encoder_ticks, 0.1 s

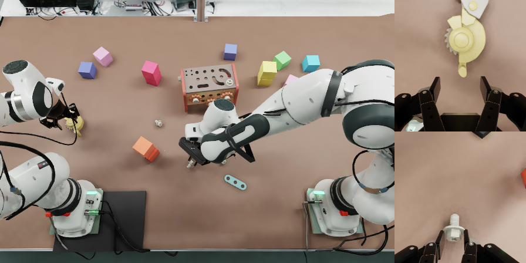R joints 40 31 30 -125 30 160 -100, 147 46 37, -33 30 -89, 68 74 0, 32. L joints 33 -22 -30 -168 -12 142 -15, 291 582 107, -13 4 -99, 50 -86 -10, 63. Camera -87 27 1040, 35 0 -94, 0 -100 0
2501,2402,2389,621,2388,3864,915,32,2423,1798,1711,134,1916,3664,1876,63

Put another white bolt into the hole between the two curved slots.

2511,2280,2345,603,2290,3782,964,0,2423,1798,1711,134,1916,3664,1876,62
